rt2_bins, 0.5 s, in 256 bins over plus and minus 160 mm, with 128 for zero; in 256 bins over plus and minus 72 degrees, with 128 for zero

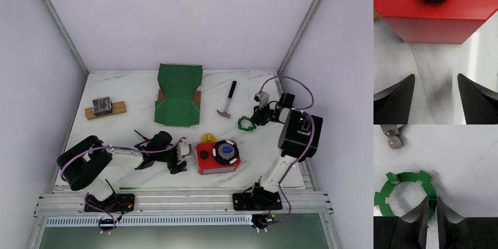R 403 -350 39, 57 53 -62, 63 -78 -8, 13. L 171 -4 35, 9 -81 -57, -99 -13 3, 64. Camera -184 -6 960, 51 -1 -86, -1 -100 0

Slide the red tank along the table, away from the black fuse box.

0 128 129 112 128 127 128 255 128 128 128 128 128 128 59
